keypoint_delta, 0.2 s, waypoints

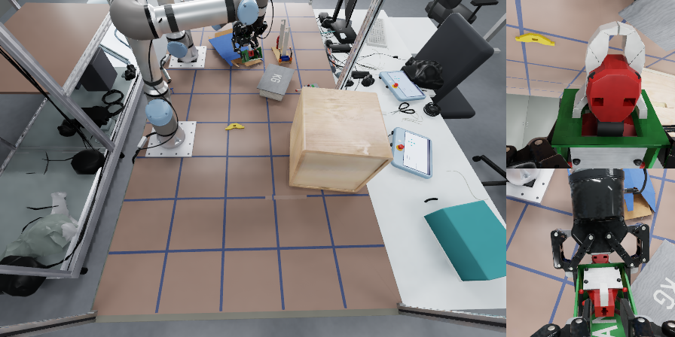R 1 631 1108, -15 93 34, 94 2 34, 32. L -10 739 1133, 32 49 -81, 93 2 38, 80. Camera 993, 2 87 49, 100 -2 0

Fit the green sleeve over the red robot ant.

R495497489496500499506502497 L500500500462499485538501515
